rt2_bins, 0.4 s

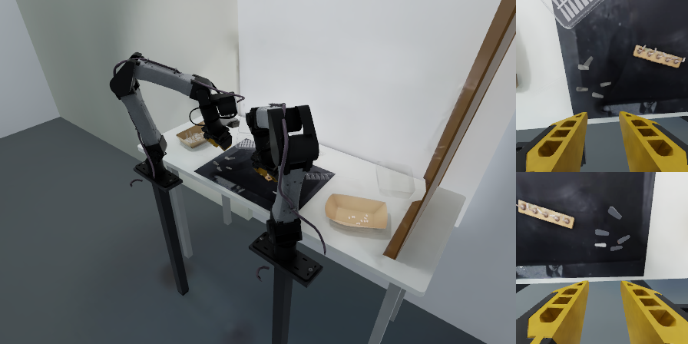R 171 -114 107, 22 -1 -97, 2 -100 1, 39. L 191 145 112, 24 0 -97, -1 -100 0, 40. Camera -539 -682 777, 61 54 -58, 66 -75 -1

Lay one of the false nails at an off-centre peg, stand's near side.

0 125 134 121 127 129 128 149 126 123 120 129 129 127 148
